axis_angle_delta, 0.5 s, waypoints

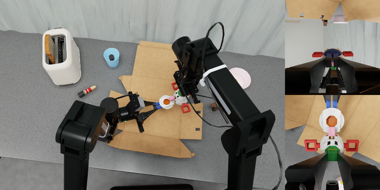R 389 -108 226, -4 1 -100, 96 28 -4, 18. L 355 -6 152, 27 -96 -11, 96 27 -1, 25. Camera 60 52 956, 40 -2 -92, -2 -100 1

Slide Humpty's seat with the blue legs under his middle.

right position: -0.1 0.1 0.0; rotation: 0.86 0.48 -0.19 0.3; gripper: 0.0
left position: 0.3 -1.4 -0.3; rotation: 0.46 0.88 0.14 0.6; gripper: 0.0
